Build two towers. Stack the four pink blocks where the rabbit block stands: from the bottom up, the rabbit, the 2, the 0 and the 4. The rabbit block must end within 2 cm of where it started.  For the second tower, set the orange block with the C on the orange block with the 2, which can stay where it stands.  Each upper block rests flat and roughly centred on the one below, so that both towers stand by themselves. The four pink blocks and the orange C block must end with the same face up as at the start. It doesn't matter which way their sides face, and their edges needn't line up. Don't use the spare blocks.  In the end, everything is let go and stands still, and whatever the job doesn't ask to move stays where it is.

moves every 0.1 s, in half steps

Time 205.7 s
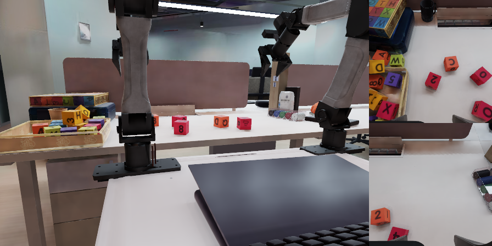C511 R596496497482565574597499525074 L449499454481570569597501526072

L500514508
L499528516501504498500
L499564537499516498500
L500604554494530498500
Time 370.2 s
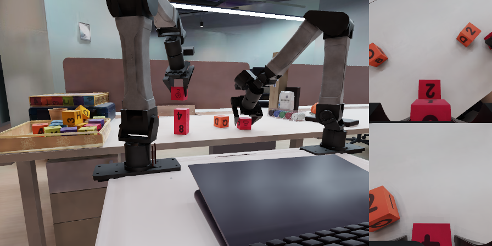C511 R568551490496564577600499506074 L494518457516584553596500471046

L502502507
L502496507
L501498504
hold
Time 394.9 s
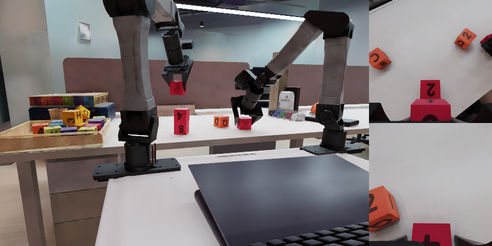C511 R568551490496564577600499506074 L493512457517581556595501470046

L507524511493498502490
L505540504491498502490
L504540501493498502490
L502524501
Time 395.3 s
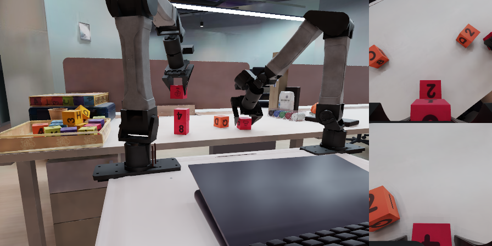C511 R568551490496564577600499506074 L493517457516583553595501470046

L503508505
L502500507
L503500505
L503502503
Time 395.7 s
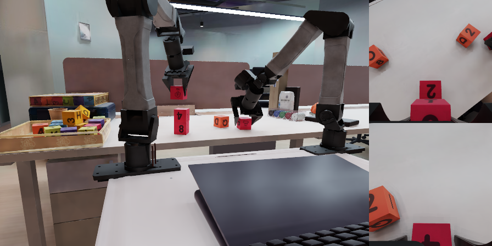C511 R568551490496564577600499506074 L493517458516583554595501470046

hold
hold
hold
hold
hold
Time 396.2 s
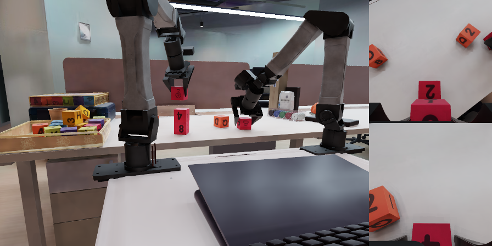C511 R568551490496564577600499506074 L494518458517583553595500470046

hold
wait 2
L495466488506500500490
L491434474509500498490
L490428465509500498490
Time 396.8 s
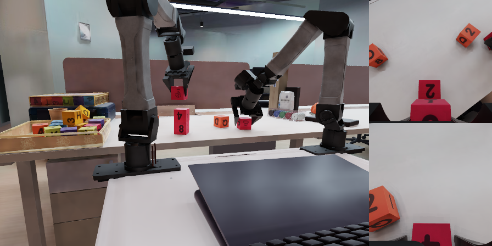C511 R568551490496564577600499506074 L494517457516583553596500471046

L487426459509500498490
L490466464509500498490
L490510470
L491526474
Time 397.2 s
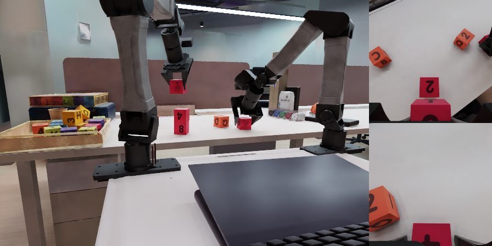C511 R568551490496564577600499506074 L493513454517581556596500471046

L493526481500500500490
L497516495500500500490
L499520504498500499490
L499516502
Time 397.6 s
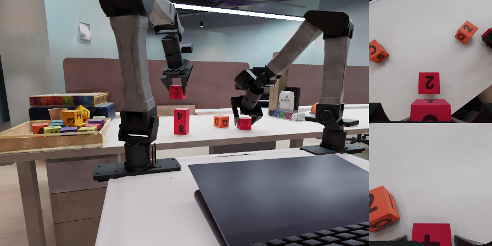C511 R568551490496564577600499506074 L493517453517582555596500471046

L498516499
L497514495
L497510495
L497508495
L497508495
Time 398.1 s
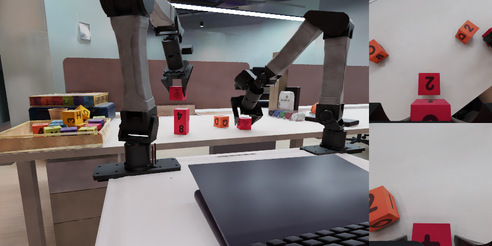C511 R568551490496564577600499506074 L493518453516582554596500471046

L497508495
L499504496
hold
hold
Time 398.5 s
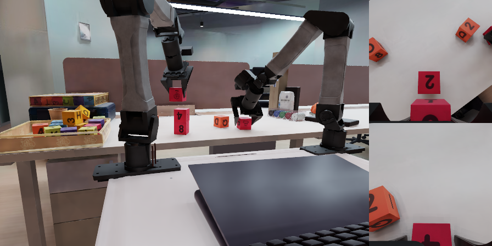C511 R568551490496564577600499506074 L493519452516583554596500471046

hold
L501478504
L503458511
L505448518
L506440523
L505480518
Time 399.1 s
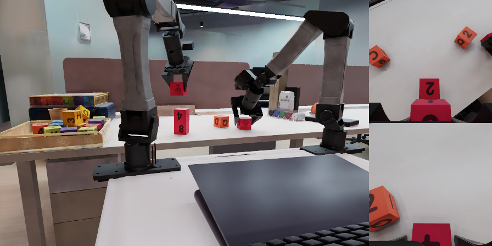C511 R568551490496564577600499506074 L494514456517582555596500471046

L504520514
L502536507
L500536506
L501520504
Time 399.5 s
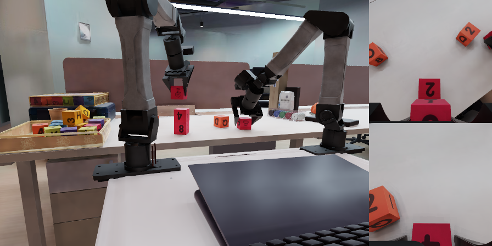C511 R568551490496564577600499506074 L494517457516584552596500471046

L502504507
L503496509
L502496507
L501498504
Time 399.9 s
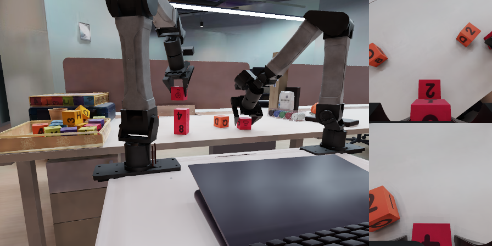C511 R568551490496564577600499506074 L494518457516583553596500471046

L501498504
L501498504
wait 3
L497468489504500501490
L493436475509500498490
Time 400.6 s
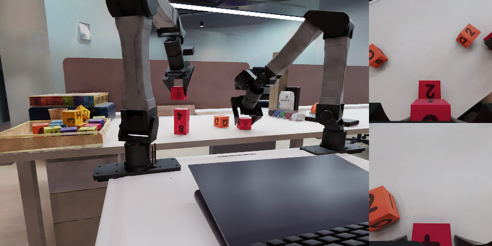C511 R568551490496564577600499506074 L494518458516583553596500471046

L490430465509500498490
L489424461511500499490
L491460468509500498490
L491502474
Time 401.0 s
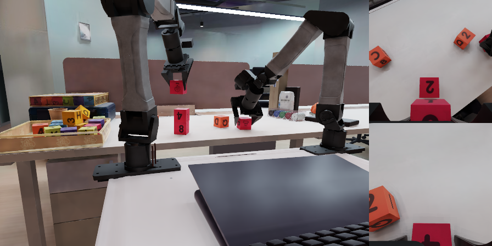C511 R568551490496564577600499506074 L493512455517581556596500471046

L492518479502500501490
L495520482502502501490
L497514495502502501490
L501514504499502502490
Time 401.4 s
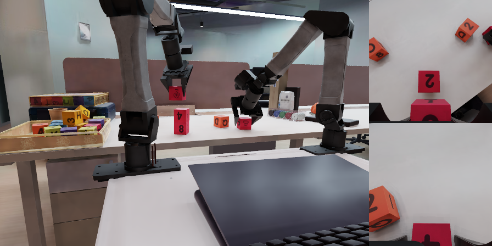C511 R568551490496564577600499506074 L493518452516583554596500471046

L501508504
L499506502
L498504499
hold
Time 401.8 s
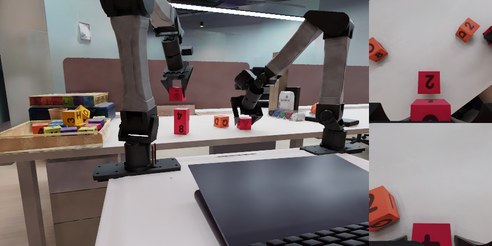C511 R568551490496564577600499506074 L493519452516583553596500471046

hold
L499480504
L501460511
L503450518
L504444520
L504484516
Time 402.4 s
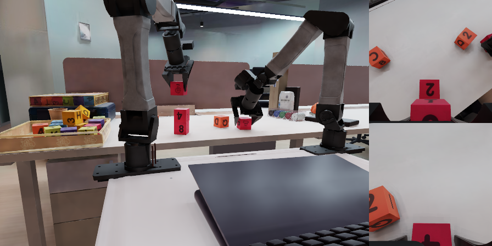C511 R568551490496564577600499506074 L494513457517581556596500471046

L502524509
L499540502495500503490
L499538502
L499522502
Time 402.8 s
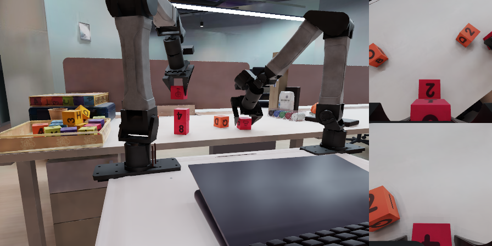C511 R568551490496564577600499506074 L494517457516583553596500471046

L500506506
L501500504
hold
hold
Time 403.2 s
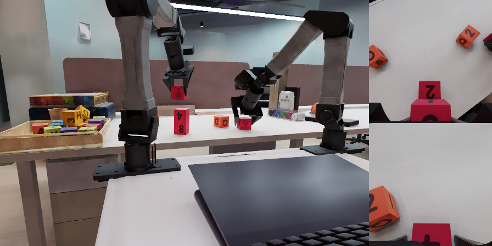C511 R568551490496564577600499506074 L494518458516582554596500471046

L498504499
L498504499
L498502499
L498502499
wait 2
L496468486502500499490
L492436470507500498490
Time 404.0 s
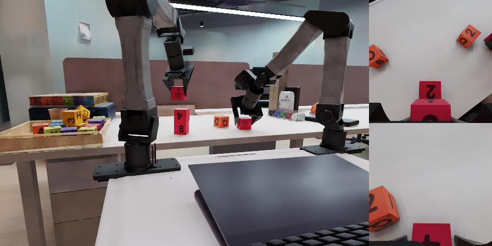C511 R568551490496564577600499506074 L494518458516583554596500471046

L491430462507500498490
L490424457509500498490
L491456468509500497490
L492496477507500498490
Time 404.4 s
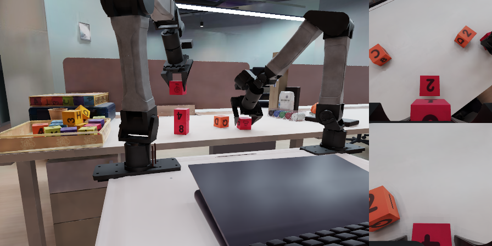C511 R568551490496564577600499506074 L493513454516581556596501471046

L495514482
L498516485504502499490
L500508500502502499490
L502510509502502499490
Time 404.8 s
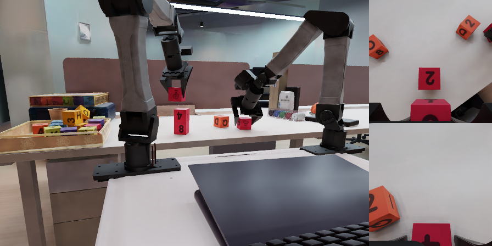C511 R568551490496564577600499506074 L492518451516583553596500471046

L503502511
L504502507
L503500503
hold
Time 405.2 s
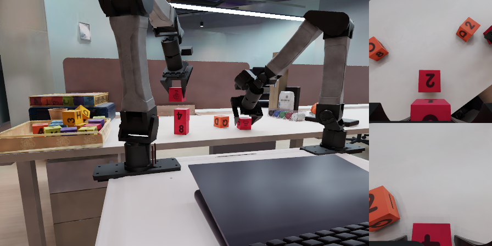C511 R568551490496564577600499506074 L492519452516583554596501471046

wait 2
L504480507
L504460514498502499490
L508448523
L508438528
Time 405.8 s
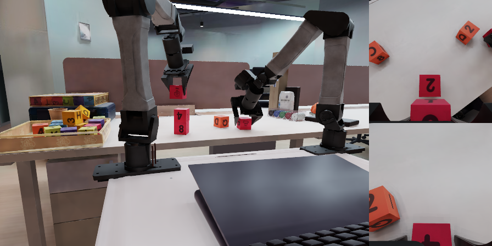C511 R568551490496564577600499506074 L493515455516583554596501471046

L506478521
L505520512
L503536503496500501490
L503534503
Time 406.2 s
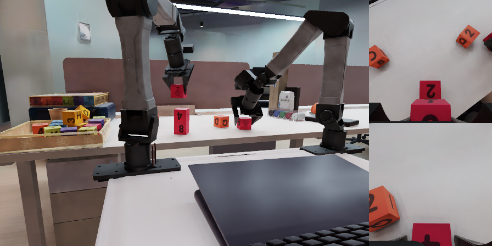C511 R568551490496564577600499506074 L494516458516583554596501471046

L501516502
L502500509
L502496507
L503496505
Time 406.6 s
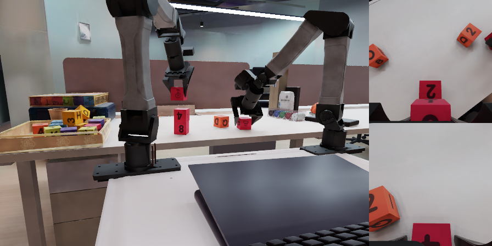C511 R568551490496564577600499506074 L494518458516583553596501471046

hold
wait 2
L498468487504498499490
L494434473509498498490
L492428464509498498490
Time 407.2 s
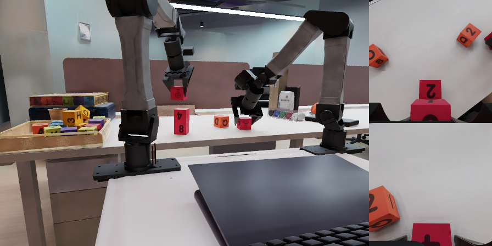C511 R568551490496564577600499506074 L493517457516583554596501471046

L490422457509500497490
L491458466507500496490
L494500473
L496518478502500499490
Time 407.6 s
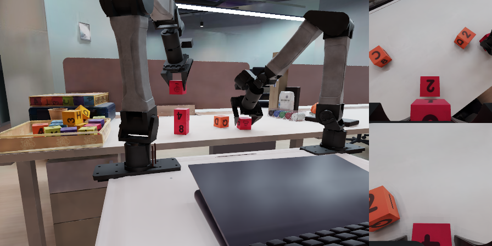C511 R568551490496564577600499506074 L493512454517580557596501471046

L497520482
L499512496502500501490
L502510507500500500490
L502506507
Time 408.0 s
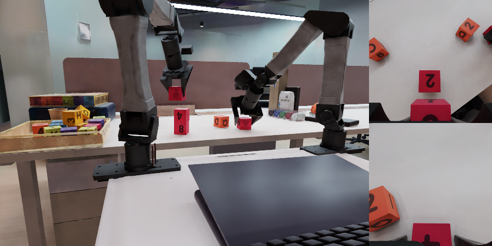C511 R568551490496564577600499506074 L492518452516583554596501471046

L501506502
hold
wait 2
L502480507
L503460511
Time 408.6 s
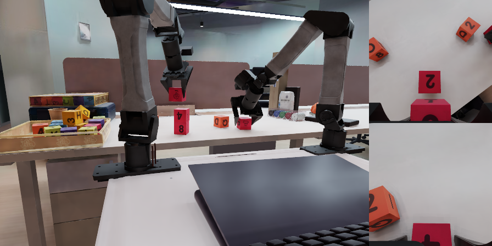C511 R568551490496564577600499506074 L492518453516583553596501471046

L506450521
L508442523
L507480517
L503522511
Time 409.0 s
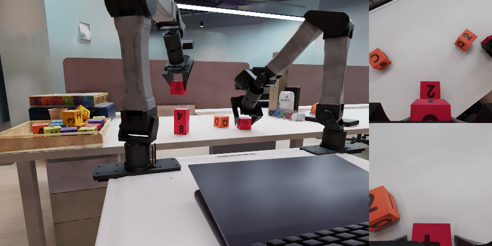C511 R568551490496564577600499506074 L494513458516581556596501471046

L501536502
L501536502
L501518502
L503504505
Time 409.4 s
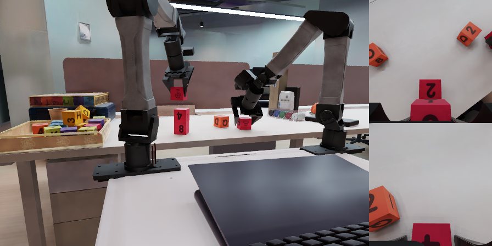C511 R568551490496564577600499506074 L494518457516584553596501471046

L503498505
hold
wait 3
L498470485505500497490
L494438471509500497490
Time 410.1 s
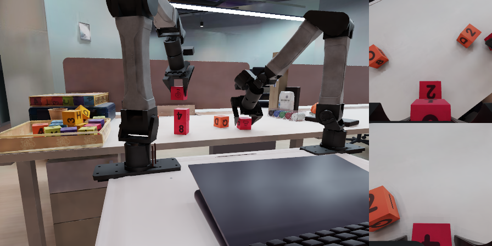C511 R568551490496564577600499506074 L494518458516583554596501471046

L493432462509500498490
L491430455507500498490
L492468464507500498490
L495504474
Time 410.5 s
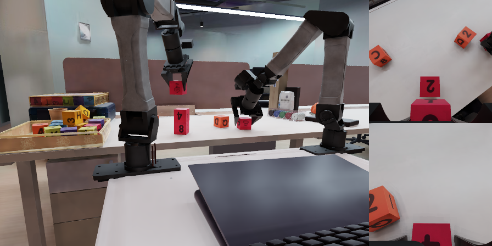C511 R568551490496564577600499506074 L493513454516581556596501471046

L496516478
L496514484
L500508500502498499490
L503512509500498500490
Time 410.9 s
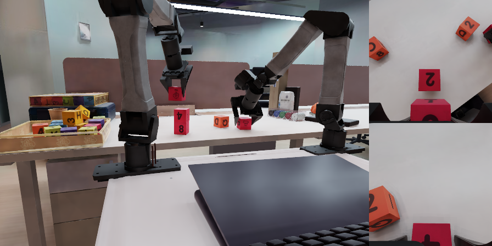C511 R568551490496564577600499506074 L492518451516583554596501471046

L502508507
L503506505
L502504501
hold
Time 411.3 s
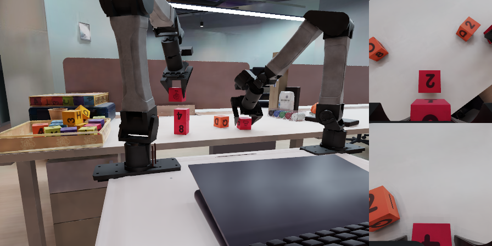C511 R568551490496564577600499506074 L492519452516583554596501471046

hold
L505480506
L507460512
L509448519
L510438524
L507476519
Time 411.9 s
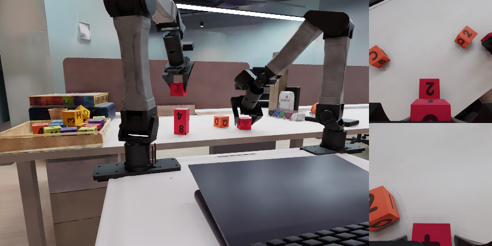C511 R568551490496564577600499506074 L494514456516582555596501470046

L505518512
L503536503
L501534502
L501518502
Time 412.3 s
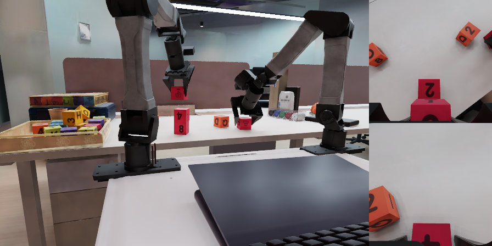C511 R568551490496564577600499506074 L494518457516584552596501470046

L502502507
L502498507
L501498504
hold
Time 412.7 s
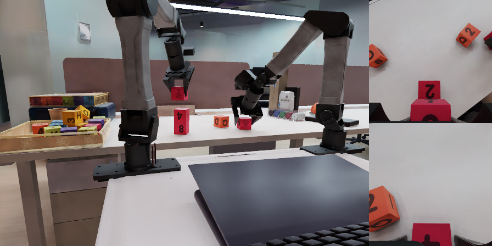C511 R568551490496564577600499506074 L494518458516583553596501470046

hold
hold
L496468486505498497490
L492436472509500497490
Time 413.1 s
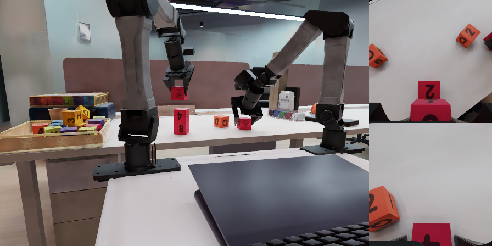C511 R568551490496564577600499506074 L494518458516583554596500471046

L488430465509500498490
L486426458509500498490
L489462467507500498490
L490500476
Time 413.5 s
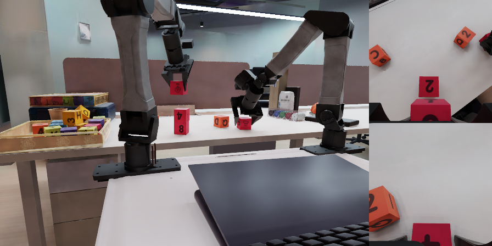C511 R568551490496564577600499506074 L493513454517581556596500471046

L492514479504502499490
L493516483
L497508497502502499490
L500506508502502501490
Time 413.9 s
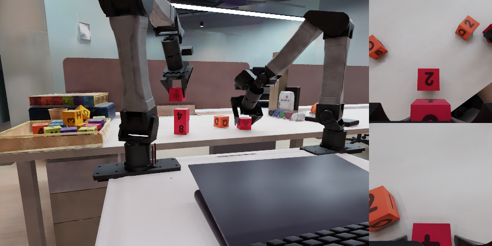C511 R568551490496564577600499506074 L493518451516583553596500471046

L500502508
L498502506
hold
hold
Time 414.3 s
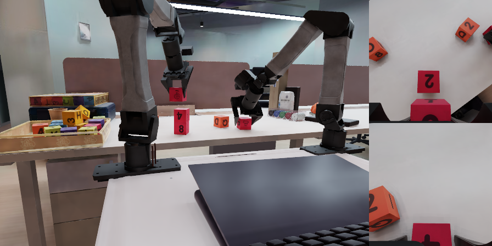C511 R568551490496564577600499506074 L493519452516583554596500471046

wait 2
L500480506
L500460513
L502448521
L503438526
L502476520
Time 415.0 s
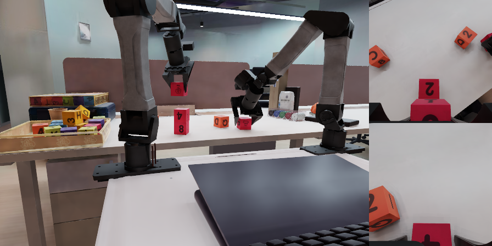C511 R568551490496564577600499506074 L494513457517582555596500471046

L500518513
L497536503
L497536503
L497518503
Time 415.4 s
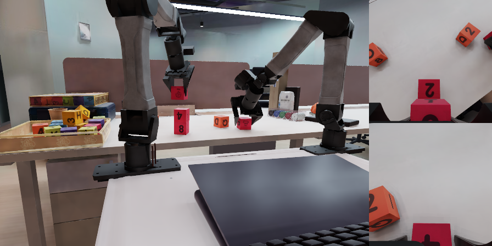C511 R568551490496564577600499506074 L494518457516583553596500471046

L498502508
L498496508
L498498506
L497498503
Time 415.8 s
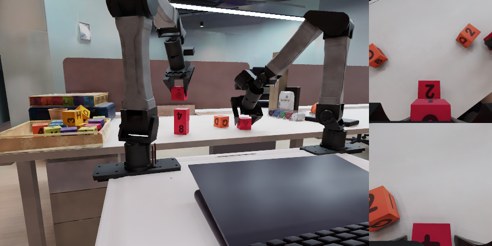C511 R568551490496564577600499506074 L494518458516583553596500471046

hold
hold
hold
hold
